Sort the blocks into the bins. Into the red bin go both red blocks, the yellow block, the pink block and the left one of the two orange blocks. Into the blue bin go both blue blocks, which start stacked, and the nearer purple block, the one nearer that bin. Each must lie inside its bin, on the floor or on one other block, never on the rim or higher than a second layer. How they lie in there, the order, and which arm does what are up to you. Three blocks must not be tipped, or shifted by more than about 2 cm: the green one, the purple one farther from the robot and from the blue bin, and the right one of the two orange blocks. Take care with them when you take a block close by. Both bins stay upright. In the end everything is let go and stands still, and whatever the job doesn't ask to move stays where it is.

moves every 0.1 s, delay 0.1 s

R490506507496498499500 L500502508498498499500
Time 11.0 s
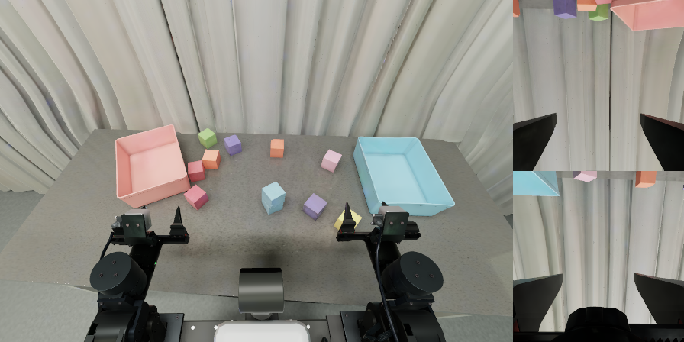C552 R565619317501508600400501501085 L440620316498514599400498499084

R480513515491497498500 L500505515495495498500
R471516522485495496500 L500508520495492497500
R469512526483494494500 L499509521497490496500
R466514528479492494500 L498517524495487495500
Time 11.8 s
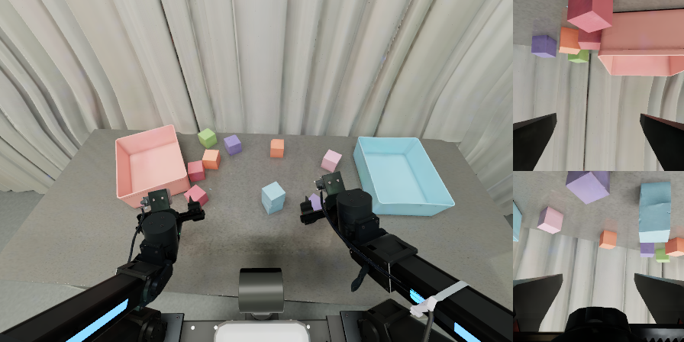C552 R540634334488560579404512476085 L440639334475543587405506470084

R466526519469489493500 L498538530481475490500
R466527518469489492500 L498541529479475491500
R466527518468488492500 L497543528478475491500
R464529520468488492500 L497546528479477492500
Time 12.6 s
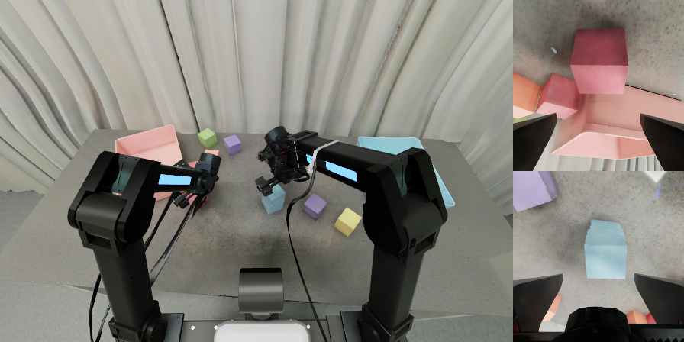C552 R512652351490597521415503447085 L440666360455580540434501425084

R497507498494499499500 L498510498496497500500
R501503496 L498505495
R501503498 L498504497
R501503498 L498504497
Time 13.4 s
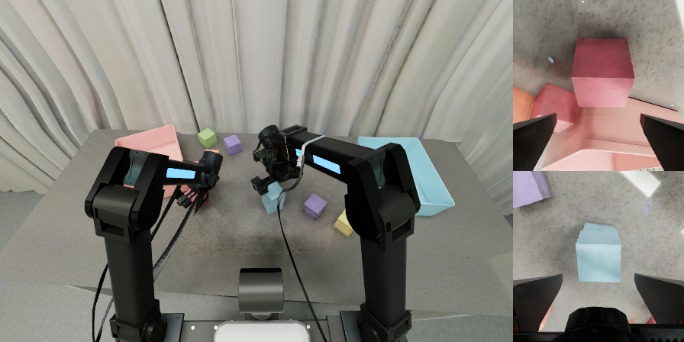C552 R511653351491598515416501446085 L439668359455581536436499423084

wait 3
R500511498 L500510499
R501521496 L501520499
R500526497 L502524499
R499523501 L502520501
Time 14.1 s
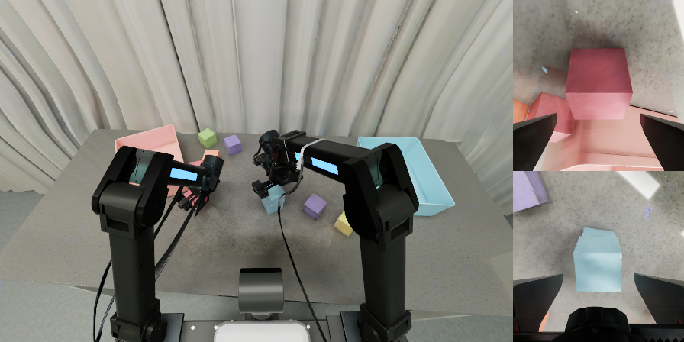C552 R512660349491599514416501446085 L439675358454582535436497423084

R498517502 L501514503
R499512501 L501510502
R499506501501500500460 L501505502501501500460
R499504501501500500460 L501503501501501500460
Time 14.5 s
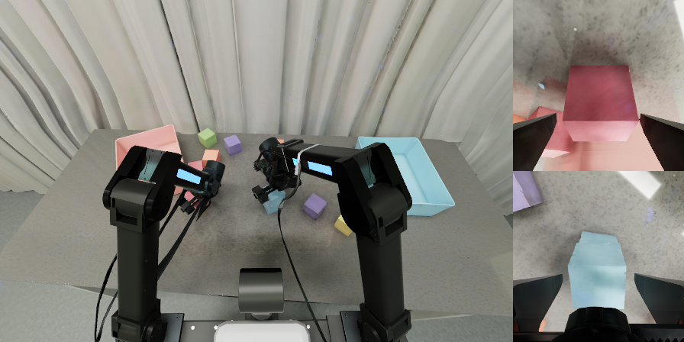C552 R512664350491598515416501446072 L439679359454581536436498423071

R500502500501500500460 L501501501500501500460
R500502500500500500460 L501501501500500500460
R500501500500500499460 L501500500500500500460
R500500500500500499460 L501500500500500500460
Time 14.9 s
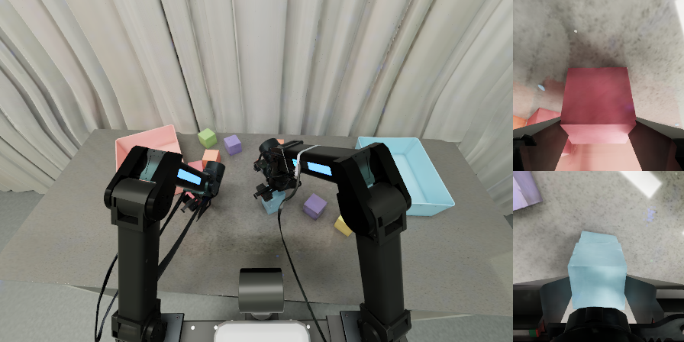C552 R512665350491598515416501446052 L439679359454581536436498423053

R500500500500500500460
hold
R506486500 L500486500
R513471500 L500473500
R534461501501503500490 L500452501501502500490
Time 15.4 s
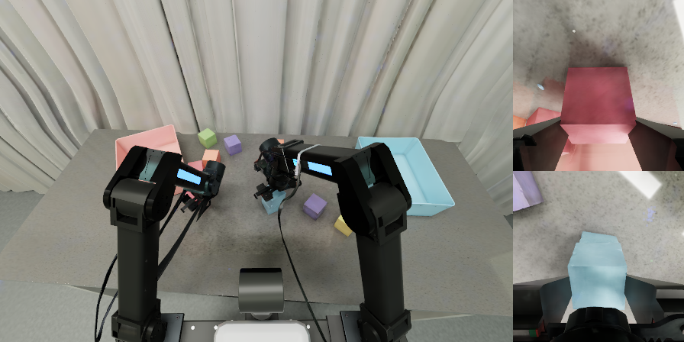C552 R514661350492599514416501446052 L439676358454581535436497423053

R551461502501505500490 L500441501501504499490
R565472500500507500490 L499436501500506500490
R568481499499507500490 L498437501499507500490
R567486499499507500490 L489446507498508500490
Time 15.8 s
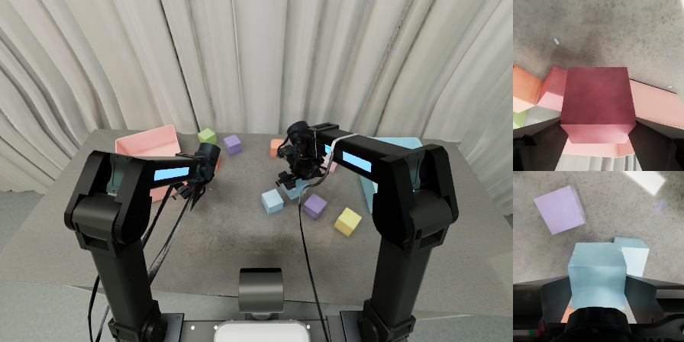C552 R536650352493598516411501454052 L439652360456580540432499427053

R566486499500508500490 L481452514498509499490
R567488499500509501490 L469471526498509500490
R567489499500509501490 L463485534499511500490
R567491500500510501490 L459503539499512500490
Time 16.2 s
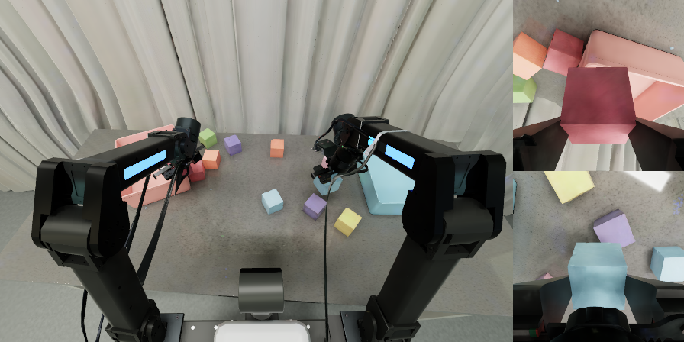C552 R563646353496599516406501467052 L428640368460581543426498433053

R566490501501510501490 L459513541499513499490
R566494501501510501490 L460517543500513499490
R567498500500510501490 L460518543501513499490
R566503500500509501490 L460518544502512499490
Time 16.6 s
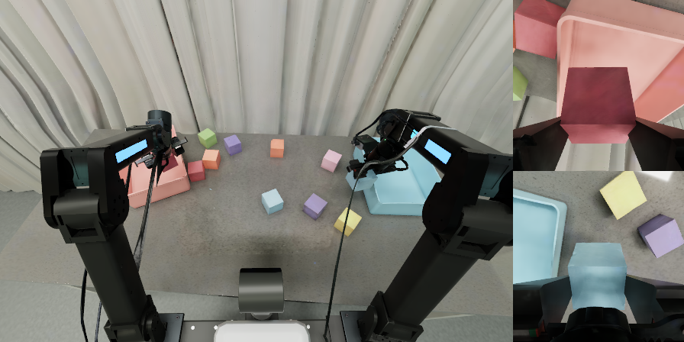C552 R589644354498598518402502481052 L411647382466582546418498443053

R566506500500509501490 L460519544502512499490
R564512500500509501490 L460519543502512500490
R564516501501509501490 L460519542501512500490
R560526501501508502490 L461522540500510499490
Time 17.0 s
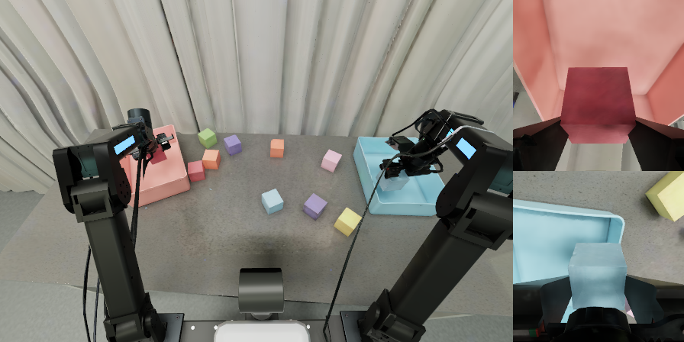C552 R615648355501598518400502495052 L394654398472581551412499453053

R556533501501507502490 L463525537500509499490
R545545502501505501490 L474535526499507499490
R536552503501504500490 L484543516499506499490
R521547504 L496540508499504498490
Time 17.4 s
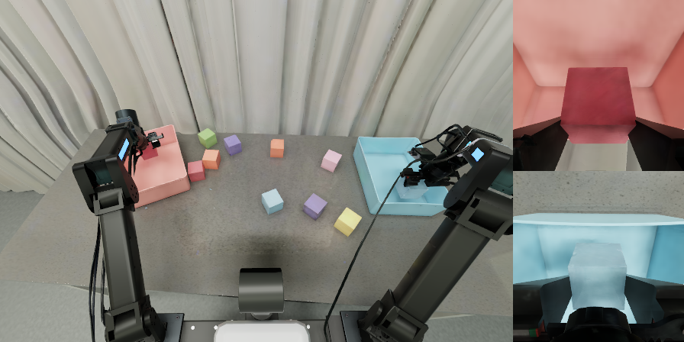C552 R634665355501599516400501504052 L381667408475582552409498459053

R511538505 L501532504501503498490
R505524505 L501518504502502499490
R502518503 L500511506503502500490
R500510502501499501520 L500506505503501500519
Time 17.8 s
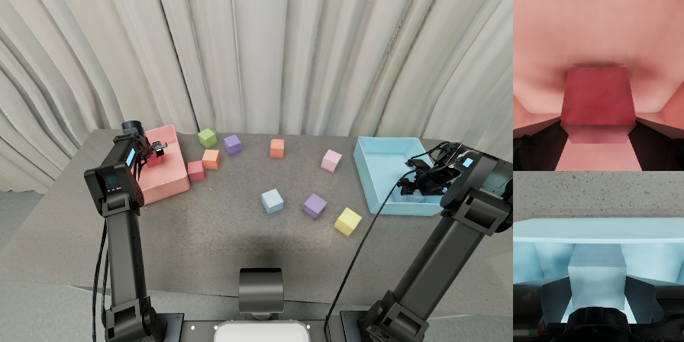C552 R637676356502599517400501504052 L381677408476583551408498460053

R500505502501499501520 L500503504502501499519
R500502501501500501517 L501500504502501499516
L501499503
L501501502
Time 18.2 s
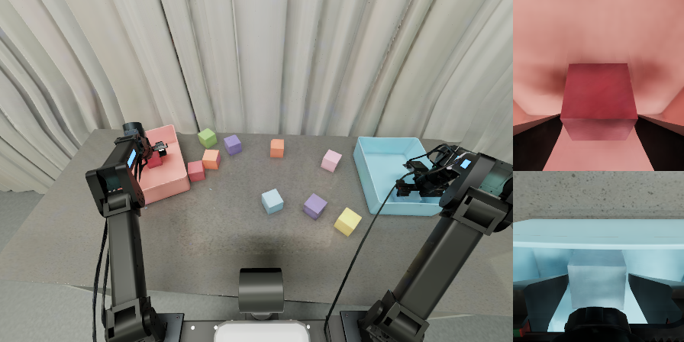C552 R637678356502599517400502504071 L381677408476582552408498460070

L501500503
L501500502
hold
hold
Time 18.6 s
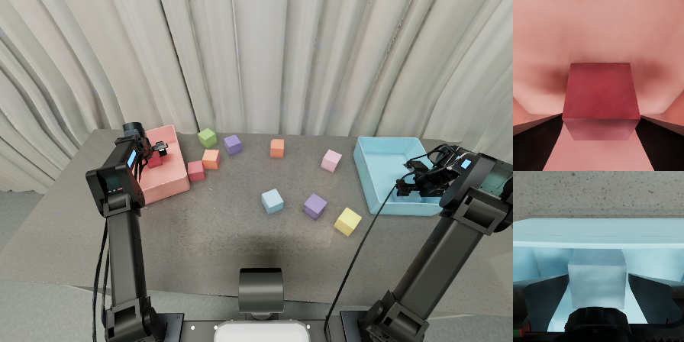C552 R637678356502598518400501504071 L382678409477582553408499461070

hold
hold
R498483501 L500484500
R497466502 L500468500
R487446511502502499500 L510448500500503500500
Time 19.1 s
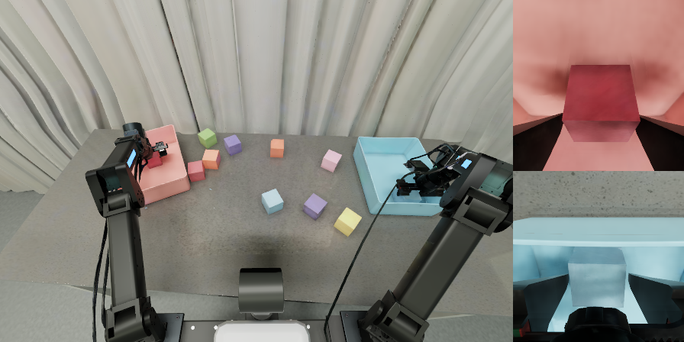C552 R637674356501598517400500504071 L382675408477583552408499461070

R478436518504506499500 L520437501500505500500
R461446529505510499510 L543450500497509500508
R452460534505513498510 L562468498495512500508
R446480540505515498509 L573488497493515499510
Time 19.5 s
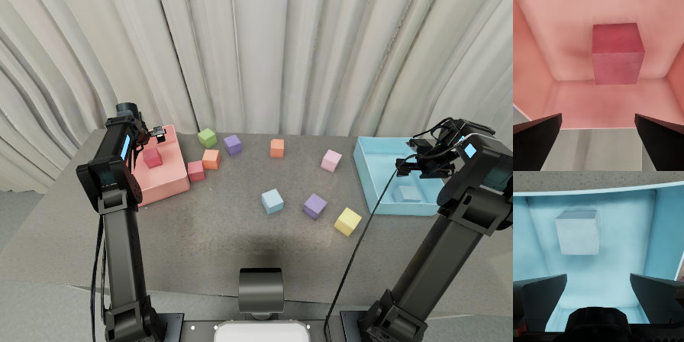C552 R624654366505597524401502512079 L394656409482583553405499469077

R446491542506517497505 L573495497494515499507
R449501543508519497500 L569501496494515499500
R450505544509520496500 L567503496494515500500
R451512545508520496500 L569504497495515500500
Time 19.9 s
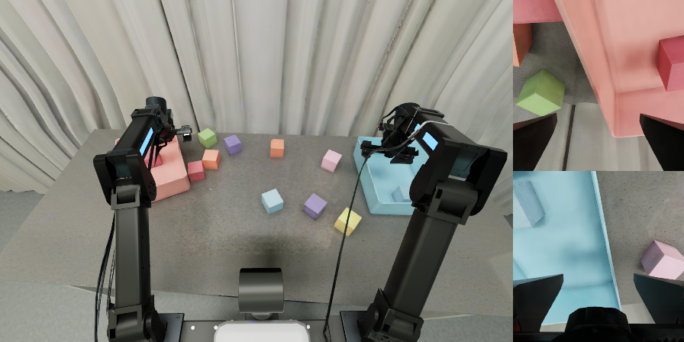C552 R602653382511595531405502530083 L421656409493587549401499488083

R452516544508520496500 L570504497495515500500
R453520542508518496500 L563516497495513500500
R455522541507516496500 L555527495494511500500
R470527529505513497500 L532535495495508500500
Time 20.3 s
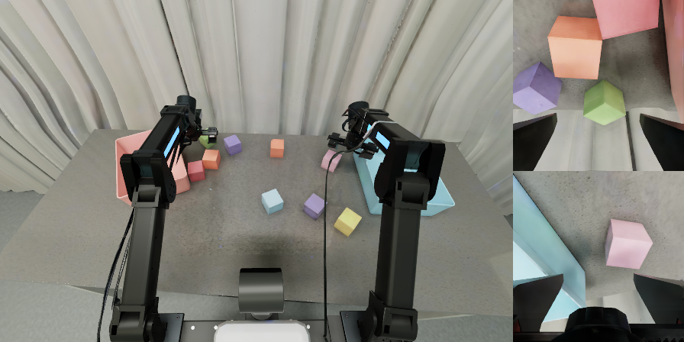C552 R580662399520591536412501547083 L446660410502589546400499505083

R484530516503510497500 L514536496496505500500
R500518507502507497500 L501522500
R505503504502504497500 L498509500
R504494504502503498500
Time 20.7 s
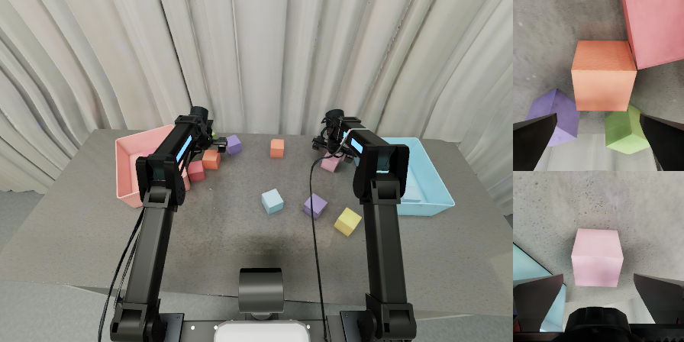C552 R575671402523591535415501553083 L449670408503591542400500509083

R504495503502502498500
R504497501501502498500 L501497501
R504498499 L501497501
R503497500
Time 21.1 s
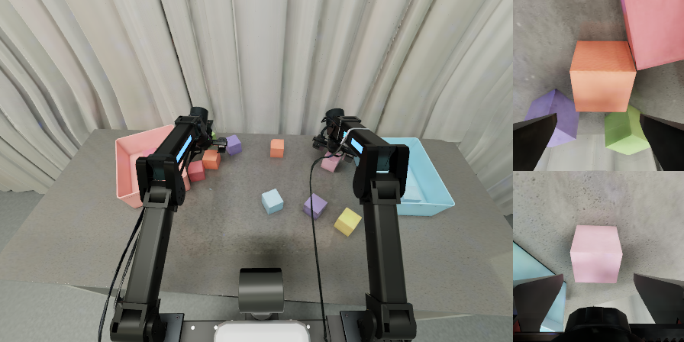C552 R576670402525590535416501554083 L449669409504590543400500509083

R502498500 L500501498
R501498501 L500501498
R500498501
R500498501 L501497501
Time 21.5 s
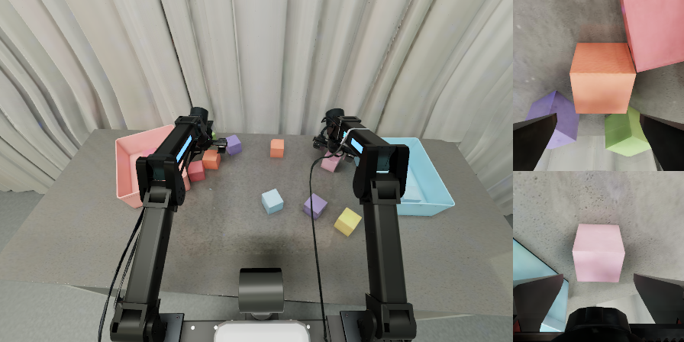C552 R576670402525590536416502555083 L449670408503591541400499509083

L501497502
L500498501
hold
hold
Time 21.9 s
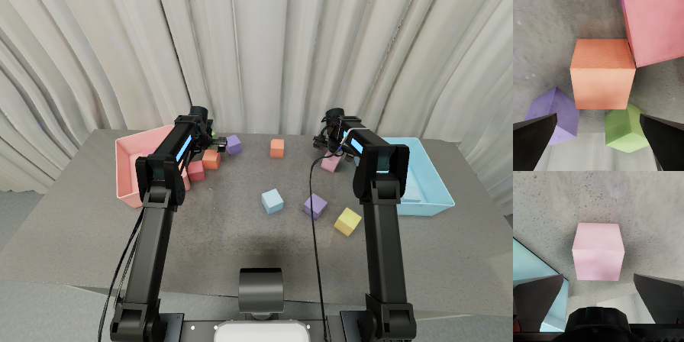C552 R576670402526590536417502555083 L449669408504591542400500509083

hold
hold
R501510499 L500510500
R501519499 L499519499
R500523500 L499524499
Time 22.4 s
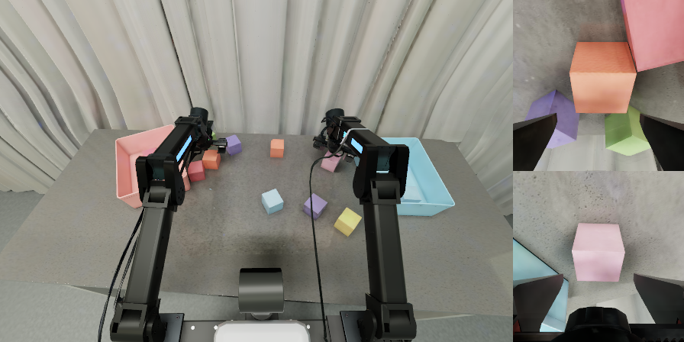C552 R576671402526590536417502555083 L449673408504591542400500510083

R500524501 L499522500
R501521499 L499518501
R501516499 L499518499
R501510500500499500460 L499513499499500500460
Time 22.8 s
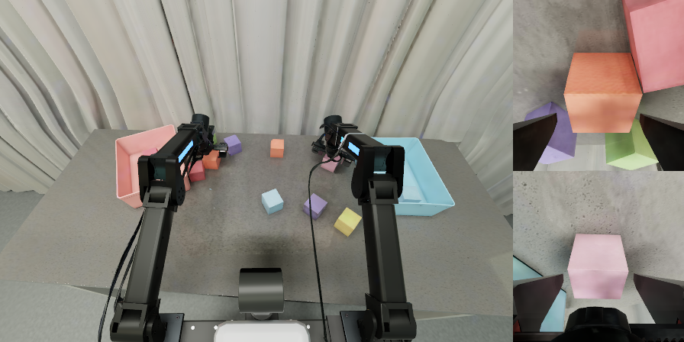C552 R576677402526590536417502555083 L449677409504590543400499510083

R500508500500499500460 L499509499499500500460
R500507499499499500460 L499507498499500500460
R500507499499500500460 L499506499500500500460
R500506498499500500460 L499506499499500500460
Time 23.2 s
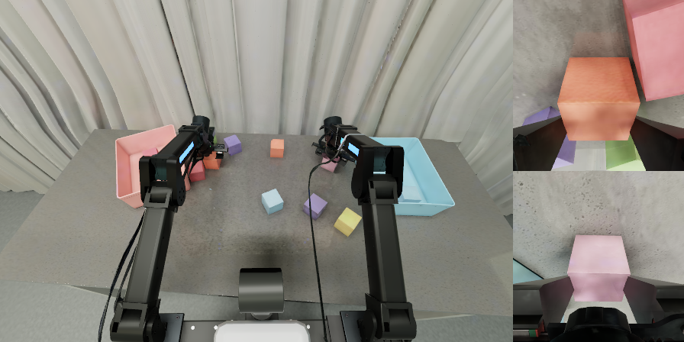C552 R577678403526589537417501555053 L449679408504590543400500510058

R500506498499499500460 L499504498499500500460
R500505498 L499504498
R500504498 L499504498
R500504498 L499503498
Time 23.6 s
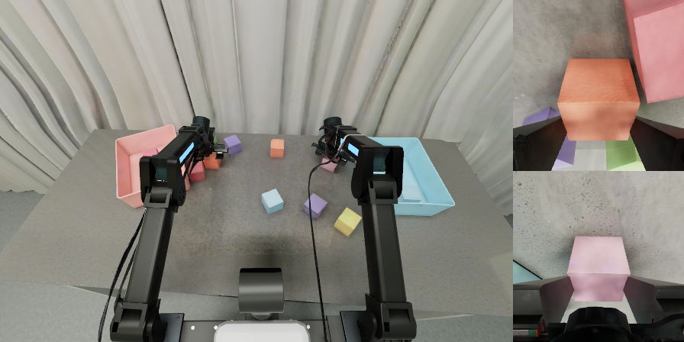C552 R577678403526589537417501555053 L449679409504590543400500510058

R500503498 L499503498
R500503498 L499503498
R500503498 L499503498
R500503498 L499503498
R500503498 L499502498
R500502498 L499502498
R500503498 L499502498
R500503498 L499502498
R500502498 L500502499
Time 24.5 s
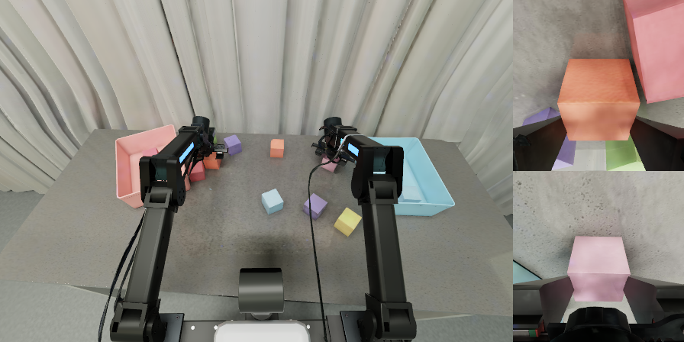C552 R577678403526589537416501555053 L449679409504590543400500510058

R500502498
R500502498
R494490496 L502488498
R489477495 L504476497
R469468489499496500490 L503455494500498500490
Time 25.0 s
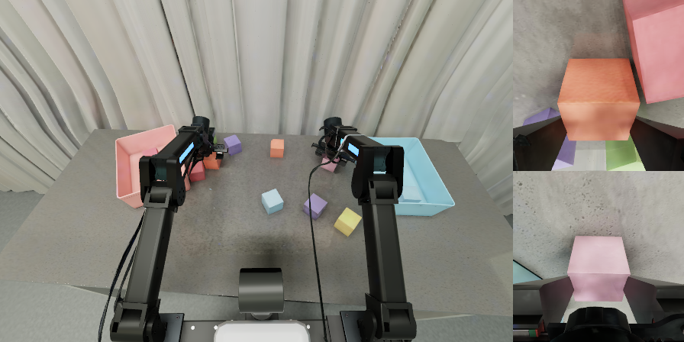C552 R576678401526590535416503554053 L449678407504591540400500510058

R450462487502492500490 L503437497503495500490
R436466489504488500490 L490428500505492500490
R435473491506486500490 L477432499505491500490
R437480489505484500490 L459447496503489500490
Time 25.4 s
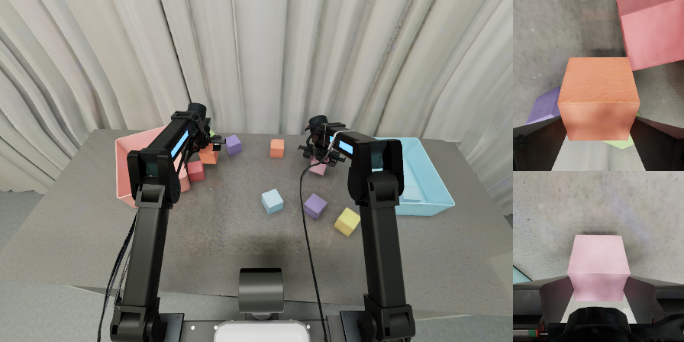C552 R555671392520591535409504541053 L446659403501592540400500503058

R438481489505483501490 L449454496504487500490
R436480490506481501490 L444463496504487500490
R435480490506480501490 L445468497504487500490
R433481489505479501490 L444477497504487501490
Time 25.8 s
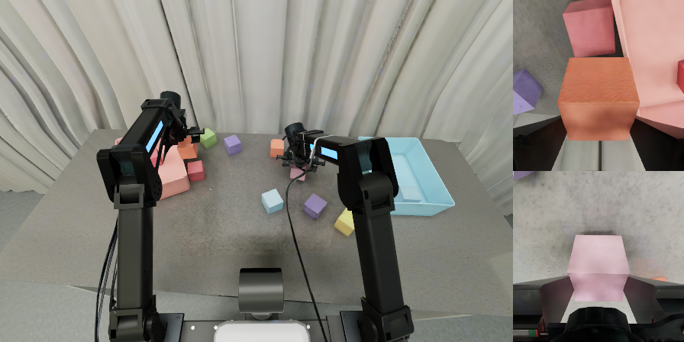C552 R533669383511591539402504518053 L425649399494592539401500486058

R433481489505480502490 L442481497504487501490
R433482488505481502490 L444493498505488501490
R433482487505481502490 L447505499505489501490
R433486487504483502490 L460523502505490501490
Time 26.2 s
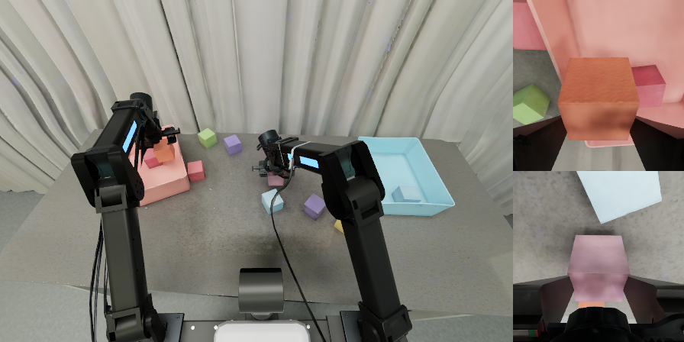C552 R509668374500591541400503492053 L403651394488593536405499470058

R433489487504484502490 L471534506506491502490
R438502488504489502490 L485543508505494501490
R442513486503492502490 L493541511506496501490
R458517493503496502490 L496528512506498502490
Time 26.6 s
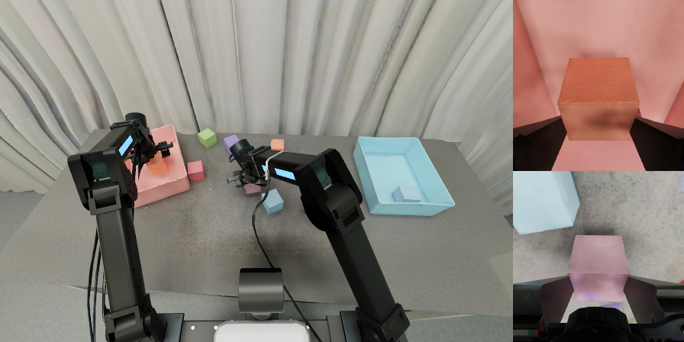C552 R486672366492591540403503474053 L396671392485593534407499462058

R473514501504500502490 L497518513506499502490
R487507508505503502490 L498507513506500502490
R491502508505503502490 L499502512506500502490
R493500506503502502532 L500499510505500501515
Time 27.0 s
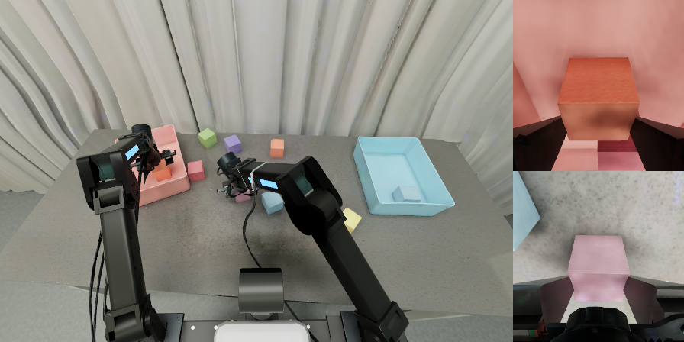C552 R481678365491590542404503473053 L395678394484592537408499462058

R495500504502501502532 L500498508504500501515
R496499502501501502527 L501498506503500500513
R494491505503501503507 L501493508504500501500
R494488507504501503500 L500489510504500501500
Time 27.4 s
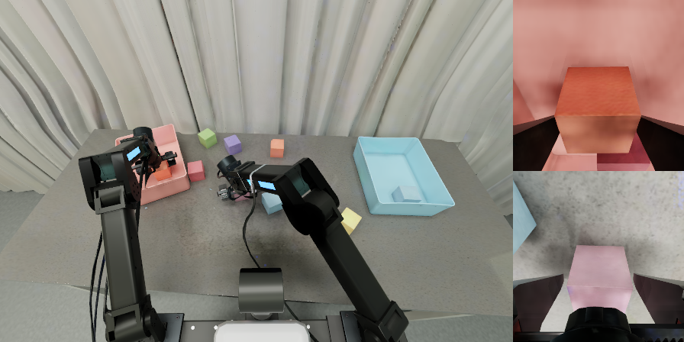C552 R481681364492591540404503473083 L395680393484592536408499461072

R494489506503501502500 L500489510504500501500
R495490505503501502500 L500490508503500501500
R497492504 L501495504
R499495503 L500495504
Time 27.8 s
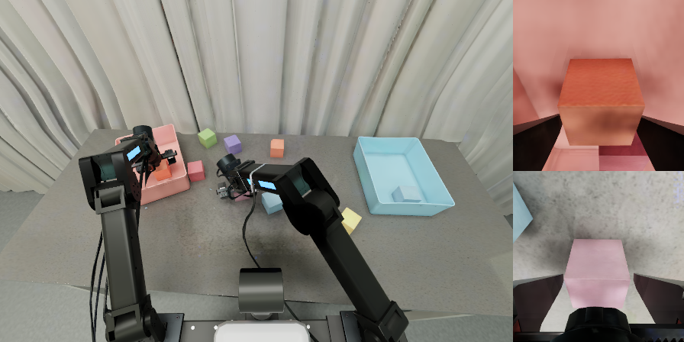C552 R480679366490590543403502474083 L395679395483591538408499462072

L499496503
L499498501
hold
hold
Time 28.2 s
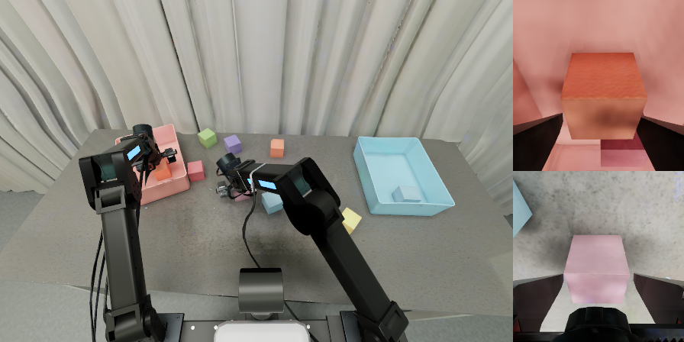C552 R480679366490590543403502475083 L395678396483590539408499461072

R500483500 L501486499
R500468499 L502473498
R510452496499498499500 L511454496500501499500
R520446492497496498500 L519445494499501499500
R540461483494492496500 L535450488496502498505
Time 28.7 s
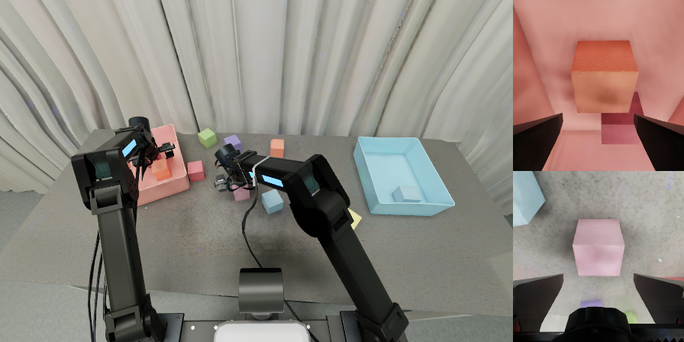C552 R482662365490590543404502473083 L398663395483591539408500462072

R556478477492490495500 L545462482494502498505
R564496474490488495500 L555479477492503498510
R563503474490487495500 L558489476491503498508
R561508474490485496500 L559499476491502497505
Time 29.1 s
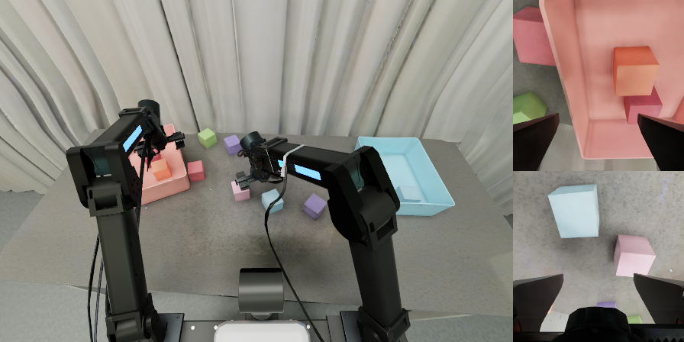C552 R506657357491594533407504463083 L418652389487594533406499466083

R560511473490484495500 L558503475491502497500
R561511474490484495500 L557508475491502498500
R560511473490483496500 L556511476492502498500
R561511473490483496500 L556515477492502498500
